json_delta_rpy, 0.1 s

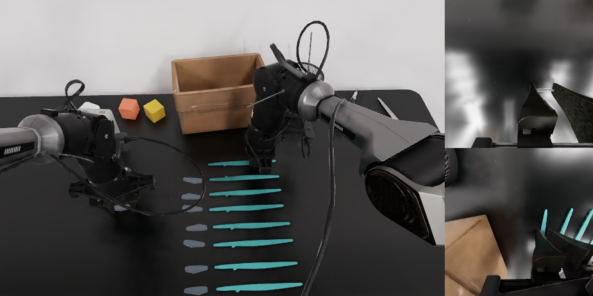R 435 -39 16, 4 9 -99, -100 -6 -4, 16. L 332 222 12, 1 0 -100, 11 -99 0, 35. Camera 22 29 593, 61 0 -79, -1 -100 -1

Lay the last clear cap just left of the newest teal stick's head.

{"left": {"grip": 0.33}}
